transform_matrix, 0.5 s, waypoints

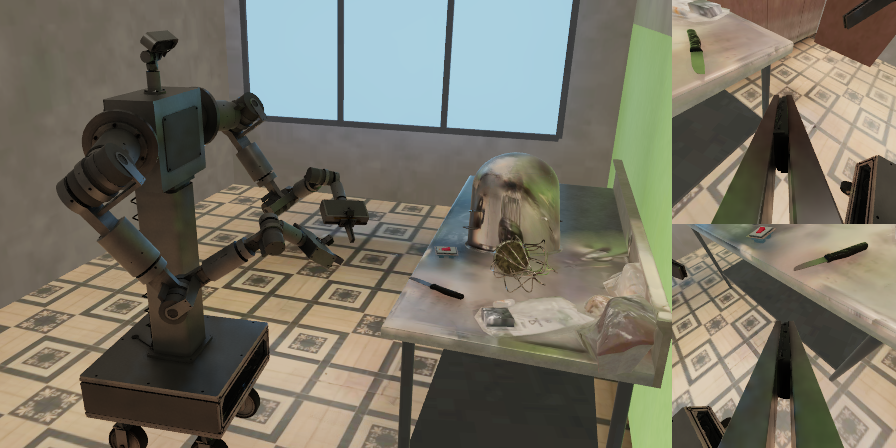R 639 -103 127, 55 59 -59, 65 -75 -14, 0. L 633 128 113, 40 -78 -48, -85 -52 13, 0. Base. Camera 1035 -1819 891, -22 91 -34, 97 23 0
right matrix: 0.522 0.649 0.553 0.639 0.308 -0.748 0.587 -0.103 0.795 -0.136 -0.591 0.127; gripper: 0.000
left matrix: 0.354 -0.846 0.398 0.633 -0.357 -0.515 -0.779 0.128 0.865 0.134 -0.484 0.113; gripper: 0.000
base: 0.000 0.000 0.000

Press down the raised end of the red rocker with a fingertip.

right matrix: 0.522 0.649 0.554 0.640 0.309 -0.749 0.586 -0.103 0.795 -0.135 -0.591 0.126
left matrix: 0.356 -0.846 0.398 0.633 -0.355 -0.516 -0.779 0.127 0.864 0.136 -0.484 0.113
base: 0.023 0.008 0.025
